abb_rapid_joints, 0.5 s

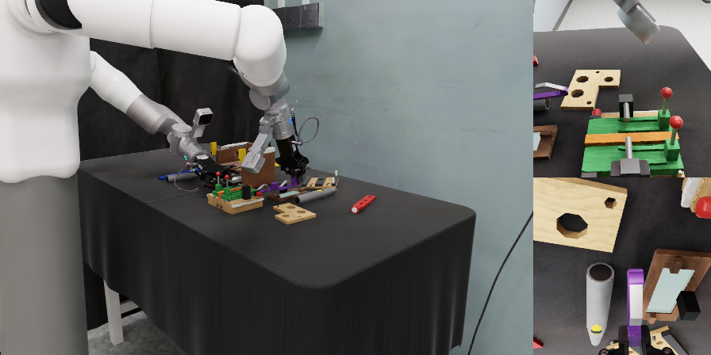R joints 79 35 -98 -77 -57 -36 43, 555 -165 60, 41 6 -91, -16 99 0, 9. L joints -66 27 113 -61 -65 -28 -39, 410 -48 47, -1 -95 -31, -100 1 0, 16. Camera -209 -975 360, 61 75 -26, 77 -63 -1
T_ROB_R: MoveAbsJ [78.8,34.9,-98.0,-77.1,-56.6,-36.0,43.2], vmax, fine, tool0;
T_ROB_R: g_MoveTo 9.2;
T_ROB_L: MoveAbsJ [-66.2,26.8,113.4,-61.1,-65.3,-27.7,-38.7], vmax, fine, tool0;
T_ROB_L: g_MoveTo 16.0;

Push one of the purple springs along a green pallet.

T_ROB_R: MoveAbsJ [77.0,27.6,-95.7,-81.0,-47.0,-25.5,59.5], vmax, fine, tool0;
T_ROB_R: g_MoveTo 0.0;
T_ROB_L: g_MoveTo 0.0;
